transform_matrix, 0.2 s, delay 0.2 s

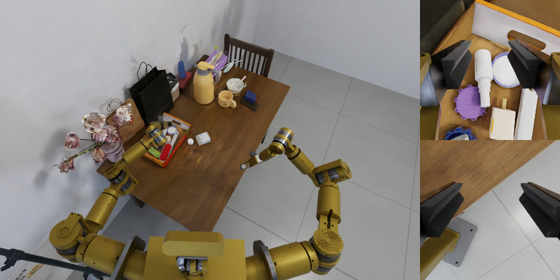R 496 -245 135, 25 18 -95, 42 -91 -6, 64. L 809 274 103, 67 2 -74, 3 -100 -1, 42. Camera -124 -40 1334, 55 1 -83, 3 -100 1
right matrix: 0.872 0.420 0.253 0.496 0.384 -0.906 0.178 -0.245 0.304 -0.058 -0.951 0.135; gripper: 0.064
left matrix: 0.742 0.025 0.670 0.809 0.015 -1.000 0.022 0.274 0.670 -0.006 -0.742 0.103; gripper: 0.042

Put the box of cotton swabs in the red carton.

right matrix: 0.872 0.419 0.253 0.496 0.384 -0.906 0.178 -0.245 0.304 -0.058 -0.951 0.135
left matrix: 0.725 -0.049 0.687 0.806 -0.047 -0.999 -0.022 0.255 0.687 -0.016 -0.727 0.141; gripper: 0.091
